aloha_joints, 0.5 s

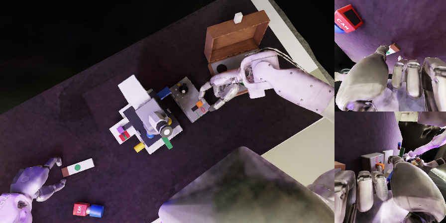R joints 18 -62 59 96 -68 40 -10, 344 -189 71, -42 76 -50, -74 3 67, 35, tips -58 -72 198, -52 -113 197, -28 -76 100, -9 -79 93, 10 -87 83. L joints 95 -61 -50 74 -85 -20 26, 424 359 33, -6 -25 -97, 97 -24 0, 47, tips -55 68 199, -52 124 199, -23 75 103, -3 77 97, 16 85 87. Camera 247 38 952, 17 -11 -98, -54 -84 0
[1.667, -1.069, -0.869, 1.289, -1.485, -0.343, 0.457, 0.50, -0.055, 0.068, 0.199, -0.052, 0.124, 0.199, -0.023, 0.075, 0.103, -0.003, 0.077, 0.097, 0.016, 0.085, 0.087, 0.317, -1.085, 1.038, 1.682, -1.187, 0.690, -0.169, 0.38, -0.058, -0.072, 0.198, -0.052, -0.113, 0.197, -0.028, -0.076, 0.100, -0.009, -0.079, 0.093, 0.010, -0.087, 0.083]

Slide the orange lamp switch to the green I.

[1.667, -1.069, -0.869, 1.289, -1.485, -0.343, 0.457, 0.52, -0.055, 0.068, 0.199, -0.052, 0.124, 0.199, -0.023, 0.075, 0.103, -0.003, 0.077, 0.097, 0.016, 0.085, 0.087, 0.315, -1.071, 1.033, 1.702, -1.180, 0.673, -0.199, 0.40, -0.057, -0.073, 0.198, -0.051, -0.112, 0.197, -0.028, -0.076, 0.100, -0.009, -0.079, 0.093, 0.009, -0.087, 0.083]
